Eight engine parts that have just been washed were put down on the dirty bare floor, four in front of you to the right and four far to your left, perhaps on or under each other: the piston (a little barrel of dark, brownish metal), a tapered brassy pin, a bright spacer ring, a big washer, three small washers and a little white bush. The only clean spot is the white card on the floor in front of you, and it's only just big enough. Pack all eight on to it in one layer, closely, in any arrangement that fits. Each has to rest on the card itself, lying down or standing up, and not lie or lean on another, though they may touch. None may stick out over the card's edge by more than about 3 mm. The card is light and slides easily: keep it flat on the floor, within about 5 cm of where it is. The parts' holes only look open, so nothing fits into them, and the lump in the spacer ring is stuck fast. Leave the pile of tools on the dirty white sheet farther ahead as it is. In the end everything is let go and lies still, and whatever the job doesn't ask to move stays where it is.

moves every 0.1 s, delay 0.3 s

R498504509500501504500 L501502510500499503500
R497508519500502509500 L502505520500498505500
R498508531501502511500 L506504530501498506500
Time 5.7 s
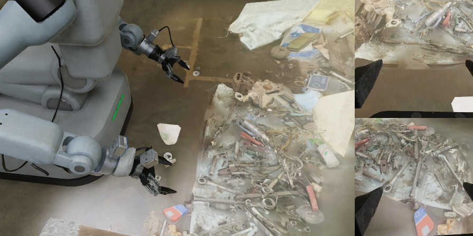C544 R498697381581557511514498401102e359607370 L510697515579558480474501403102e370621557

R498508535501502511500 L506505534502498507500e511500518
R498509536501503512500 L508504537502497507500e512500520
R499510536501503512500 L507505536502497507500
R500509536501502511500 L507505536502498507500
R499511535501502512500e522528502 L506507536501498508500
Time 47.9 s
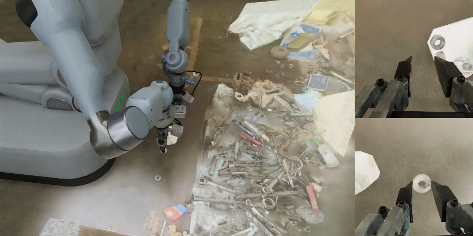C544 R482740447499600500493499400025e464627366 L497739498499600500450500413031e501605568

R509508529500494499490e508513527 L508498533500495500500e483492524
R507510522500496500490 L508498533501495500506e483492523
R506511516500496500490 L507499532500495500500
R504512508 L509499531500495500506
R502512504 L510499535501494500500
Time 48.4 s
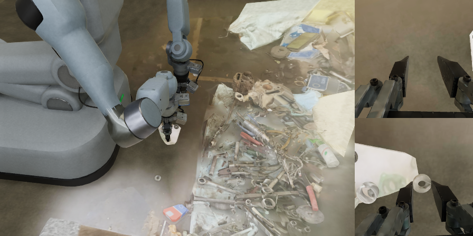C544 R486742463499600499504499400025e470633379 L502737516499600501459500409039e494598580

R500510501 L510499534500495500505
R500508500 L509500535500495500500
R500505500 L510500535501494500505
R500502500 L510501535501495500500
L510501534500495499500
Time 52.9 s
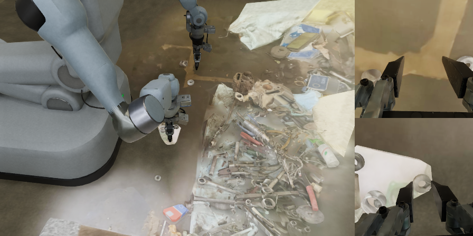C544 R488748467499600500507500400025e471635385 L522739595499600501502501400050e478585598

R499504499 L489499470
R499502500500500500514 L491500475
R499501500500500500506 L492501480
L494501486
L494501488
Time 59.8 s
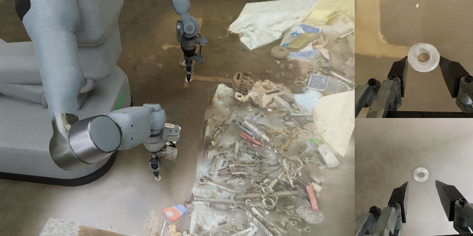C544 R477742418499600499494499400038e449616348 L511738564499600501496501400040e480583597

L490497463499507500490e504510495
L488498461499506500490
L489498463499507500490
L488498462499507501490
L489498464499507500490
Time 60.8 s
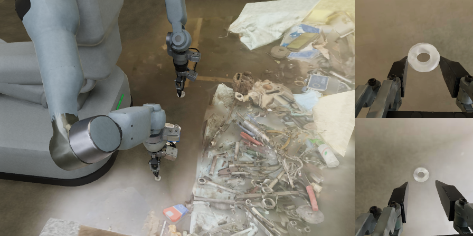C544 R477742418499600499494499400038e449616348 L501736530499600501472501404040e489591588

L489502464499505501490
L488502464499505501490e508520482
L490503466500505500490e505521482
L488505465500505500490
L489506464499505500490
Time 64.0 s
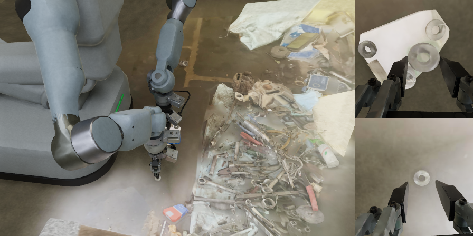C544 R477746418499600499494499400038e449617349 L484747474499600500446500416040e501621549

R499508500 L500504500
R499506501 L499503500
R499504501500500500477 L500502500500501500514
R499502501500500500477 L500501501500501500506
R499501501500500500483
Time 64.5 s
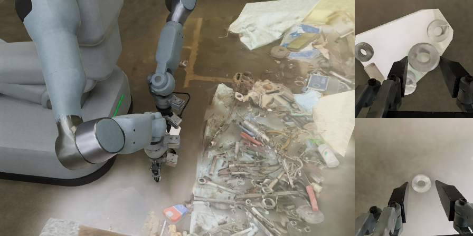C544 R477751418499600499494499400038e450620351 L484750474499600501446500416040e500623548

R499500501500500500490
R499500501500500500490
R499500501500500500490
hold
hold
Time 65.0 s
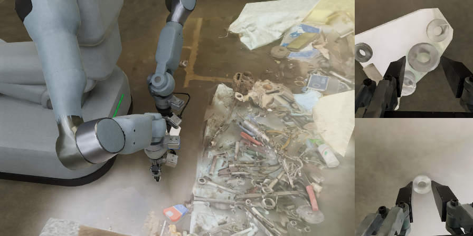C544 R477752418499600499494499400025e450620351 L483750475499600501445500416046e500623548

R499495501 L500495500
R499490501 L500490500
R500483501 L501484499
R502478501 L501481499
R503478502e492493493 L501479498e499496510
R503480503e491495494 L500480499e498497510
R501489502 L499488497
R501496502 L499496498
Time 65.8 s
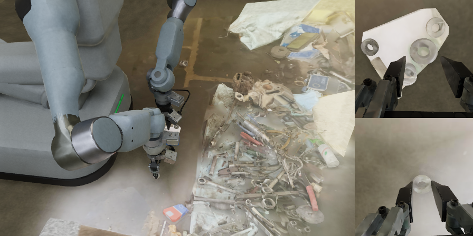C544 R476745417499600499494498400025e449617349 L484744475499600501445500416046e501620549

hold
hold
R503498510 L502498509500499500500
R506497519500498500490 L504497519500498500500
R509496529501497499490 L505496528500497500500
R511496531500497499490 L504496532500497500500
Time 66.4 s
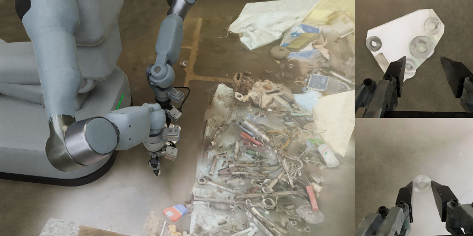C544 R477742418499600499494499400025e448617349 L483740475499600500445500416046e501619553

R512497532 L504496533500497500500
R513497532500498500490 L504496533500497500500e486491531
R513498530500497500490e510518521 L504496533500497500500e484491532
R513499531500497499490e509518522 L503497532500496501500
R511501532500498500490 L504497531500497500500
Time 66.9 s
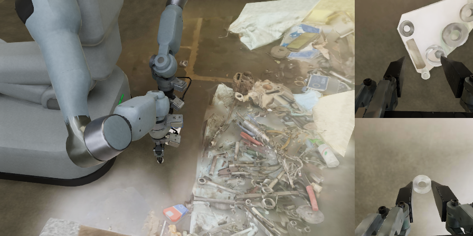C544 R480740433499600499499499400025e454624356 L486738490500600501449500414046e498613565

R511501532500498500490 L506496532500497500500
R513502530 L504497533500497500500
R512503530500498499490 L505497533500497500500
R512505530 L503497534500497500500
R512506530500498500490 L505498534500497500500e480487523
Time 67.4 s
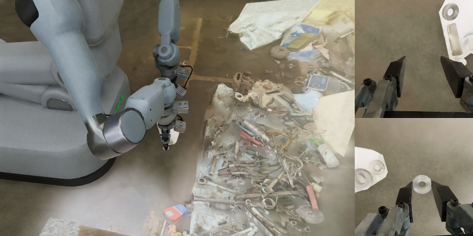C544 R485740449499600499504499400025e460632369 L489737507499600500455500411046e490607580

R512507528500497500490 L504498534500497500500e480488521
R512506527 L506498533500496500500
R510508522499498500490 L505499534501496500500
R507509517 L507499534501497500500
R505510509 L506499535500497500500
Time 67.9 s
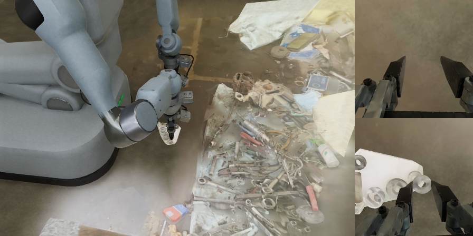C544 R490742466499600500508500400025e467637382 L491736524499600500459500409046e482599591

R503510505 L507499536500496500500
R501509501 L506500537501496500500
R500508500 L507500536501497500500
R500505500 L506500536501497500500
L507500536501496499500
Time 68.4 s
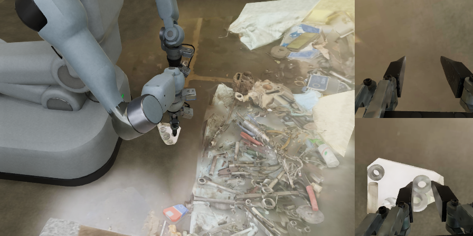C544 R493746472499600499509499400025e469639390 L494735541499600500465499406046e474591599

Re505496500 L506501536501496500500
Re506496500 L506501536500497500500
R502500499 L507501537500497500500
L506501538501496500500
L507501537501496499500
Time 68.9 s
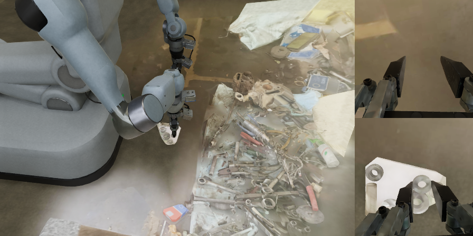C544 R492747473499600499509499400025e470639391 L496735558499600500470499405046e467586603

L506501537501497500500
L506501538501497500500
L507501537501496500500
L506501538501496500500
L507502538501497500500
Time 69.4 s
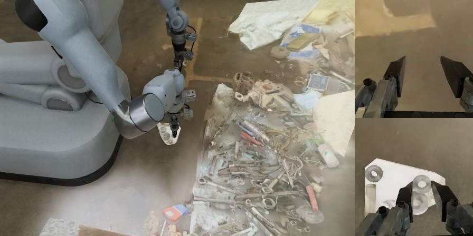C544 R493747472499600499509499400025e471639391 L499735576499600499474499403046e462582606

L506502538501497500500
L506502538501496499500
L506502539501496499500
L505503539501497500500
L505503536501497500500
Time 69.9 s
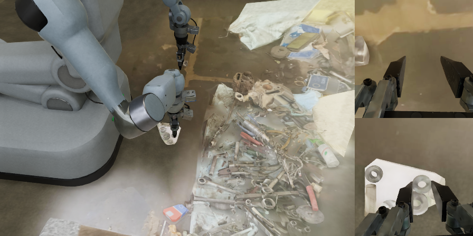C544 R493747472499600499509499400025e471639391 L502736592499600499480499402046e460581607

L505502531501497500500
Re504497499 L503502524
Re505496499 L502502520501499500500
L501502516
L502502513501499500500
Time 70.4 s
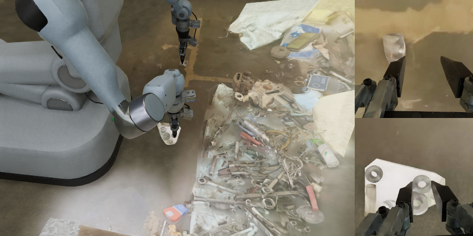C544 R493747472499600499509499400025e471639391 L504736609499600499485499401046e460582606

L501502510
L501501507
L500501508500499500500
L501502508
L500501506
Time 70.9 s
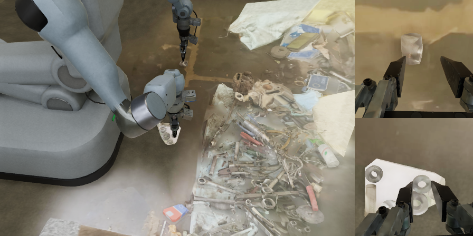C544 R493747472499600499509499400025e472638391 L505737615499600500487500401046e461582606

L500501505
L500501506
L500501505
L500501502
hold
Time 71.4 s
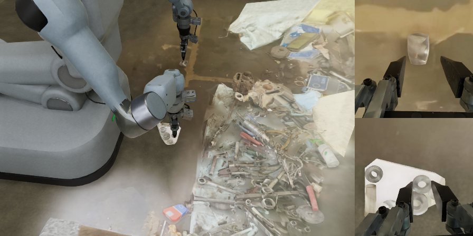C544 R493747472499600499509499400025e472638391 L506737618499600500487500401046e462583606

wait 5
R500503500 L499508501500499500500
R501506500 L498517501
R501507499 L497520501
R499507499 L497518502
R498506499 L498514503
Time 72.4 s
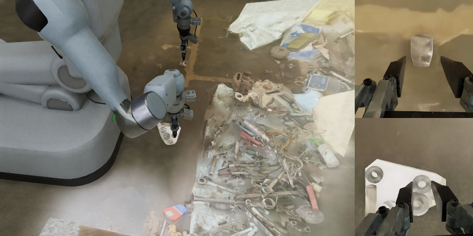C544 R493748473499600499509499400025e472638391 L506739618500600500488500401046e463584605

R498504499 L499511502
R499503499 L499508502
R499503500 L499506501
R499502500500499500514 L499503501500500500478
R499501500500499500507 L500501500500500500478
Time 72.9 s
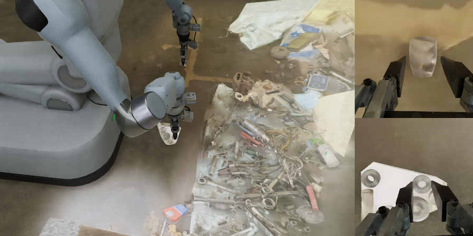C544 R493751472499600499509499400025e472638392 L505747618499600500488500401046e467591602

L500500500500500500485
L500500500500500500489
L500500500500499500489
L500500500500499500489
hold
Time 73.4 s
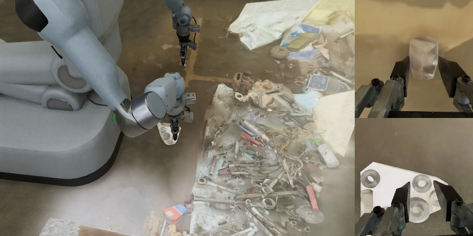C544 R493751472499600499510499400032e472638392 L505749619499600500488500401036e468592601

hold
R499495500 L500495500
R499490500 L500490500
R500483500 L501483500
R503478501 L502478499
R503477502 L503479497
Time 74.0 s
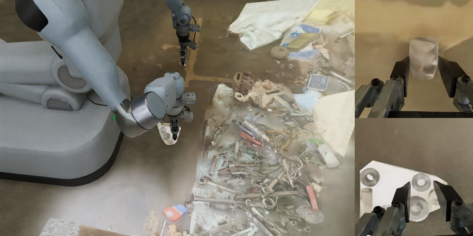C544 R493750472499600499510499401032e472638392 L504748619499600500489500401036e467591602

R502478502e500497494 L504482496
R502486501 L503490496
R501494502 L503496498
L502499498
L502499499
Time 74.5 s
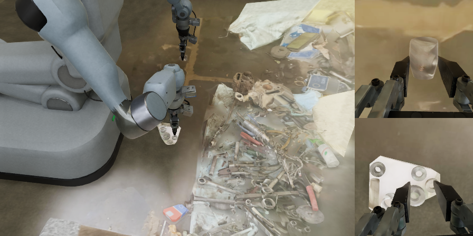C544 R493741472499600499510499401032e472637389 L504739619499600501489500401036e463584605

L502499499
L502499499
L502499499
L502499499
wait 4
R498498491500501500505 L499499491500501500490
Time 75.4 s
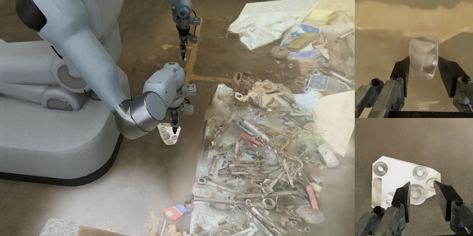C544 R493740472499600499510499401032e472636388 L505738619499600500489500401036e462583606

R497496482500501500505 L498498481
R495494474500501500512 L497497469499502500490
R494492472500501500509 L497497463
R495491471500502500514 L497498461499502500490
R495491471501502500510 L497498461
R495491471501501499514 L496497462499502500490
R495491470500501499510 L496497463
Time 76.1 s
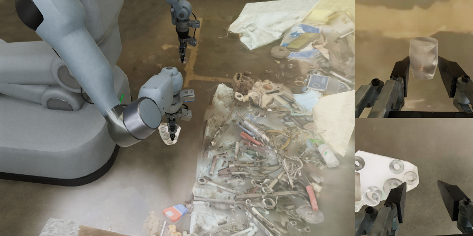C544 R490738461499600498508498400045e469633378 L504737608499600501487501401036e460582606

R494491472500501500514 L496497463499502500490
R495491471500501500510 L496498462499503500490
R495491470501501500514 L496498461
R495491470501501500510 L497498461499502501490
R495492470500501499515 L497498462499503500490
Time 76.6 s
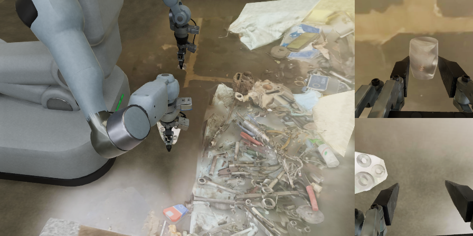C544 R487734445499600498504498400065e462626364 L502736591499600501484501401036e460581606

R495491471500501499510 L497498462499503500490
R494492471500501500514 L495499462
R495492471500501500509 L496499462499503500490
R496493477500501500511 L495500463499503500490
R497494481500501500507 L495500463499502500490
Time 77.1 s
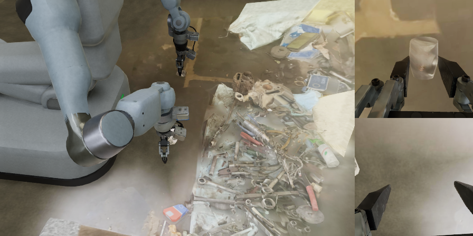C544 R484730429499600499502499400085e455618352 L501735573499600501480501402036e463583605

R499496487501500500506 L495500463
R500497489 L494500463499502501490
R500497493 L494500463
R500498495 L496500464500502500490
R501499498 L495501464
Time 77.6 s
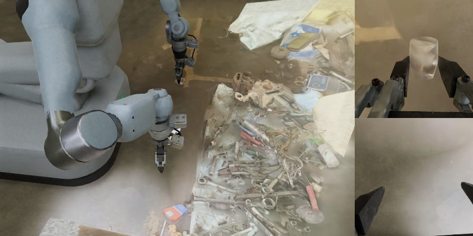C544 R482727418498600499500499400099e449611345 L499734555499600501477501403036e469587602

L494501463
L494501464499502500490
L495502464
L494503464499502501490
L495503464
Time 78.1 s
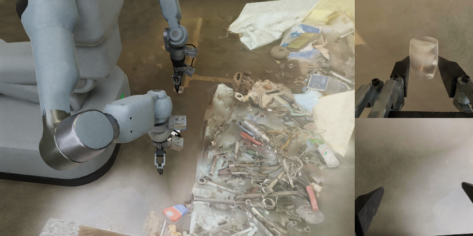C544 R482727416499600499500499400099e447609344 L498734537499600501475501403036e477593596

Re506496500 L496503465500502500490e509521484
Re506495500 L495504465e508523483
L494505464499502500490
L495505465
L496505467500501501490
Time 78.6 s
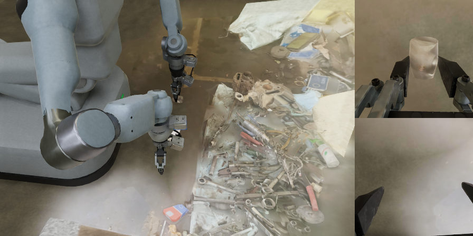C544 R483727416499600499500499400099e448608344 L496736520499600501471501404036e484602588

L496505466500502501490
L497505467
L496505467500501500490e503523478
L496505469e501522479
L496505473500501500490
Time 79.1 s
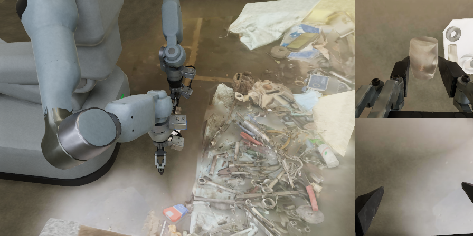C544 R482727416499600499501499400099e449608344 L494738502499600500468500405036e490611577

L497504480
L498504484
Re505496500 L498504487
Re505496500 L498503489500501500490
L498502493
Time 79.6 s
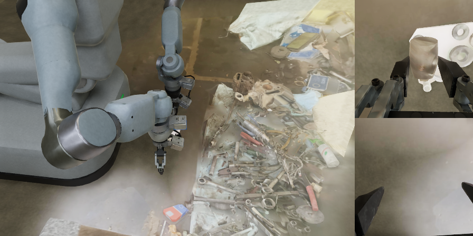C544 R482727416499600499501499400099e449608344 L493739489499600501466500406036e492619568

L498503494
L498504494
L498505494
L499506496
L499506497
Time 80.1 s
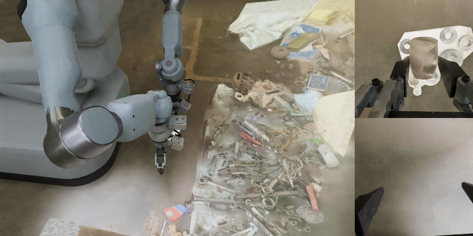C544 R482727416499600499501499400099e450607344 L492740484500600500465500406036e493621564

L499504498
L499502499e496504501
Le496504501
hold
hold
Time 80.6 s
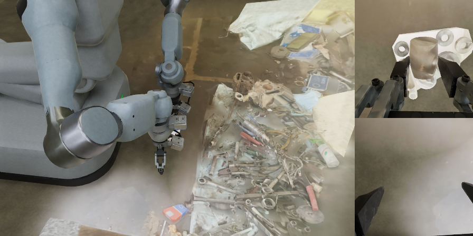C544 R482727416499600499501499400099e450607344 L492742482500600501465500406036e493623562

hold
L499506501
L500510502500501500490
L499510501
L498509500
L498507499
